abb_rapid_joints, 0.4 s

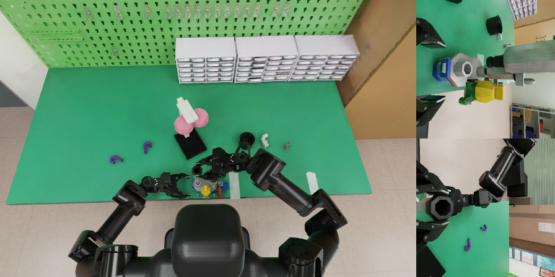R joints -32 -40 47 -118 -32 38 44, 386 35 235, 0 87 -49, 100 0 0, 44. L joints -4 40 -34 -89 16 -5 -53, 369 83 58, 10 -91 -41, -99 -10 -2, 78. Camera 28 -7 1248, 45 0 -89, 0 -100 0
T_ROB_R: MoveAbsJ [-32.3,-40.2,47.1,-118.0,-32.1,37.6,43.7], vmax, fine, tool0;
T_ROB_R: g_MoveTo 43.7;
T_ROB_L: MoveAbsJ [-4.0,40.3,-33.9,-88.8,15.8,-5.0,-53.3], vmax, fine, tool0;
T_ROB_L: g_MoveTo 77.7;

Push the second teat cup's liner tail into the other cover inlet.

T_ROB_R: MoveAbsJ [-31.8,-40.3,47.9,-118.5,-31.4,37.4,43.4], vmax, fine, tool0;
T_ROB_R: g_MoveTo 31.2;
T_ROB_L: MoveAbsJ [-7.9,37.0,-36.0,-82.7,14.7,-6.9,-57.1], vmax, fine, tool0;
T_ROB_L: g_MoveTo 77.9;
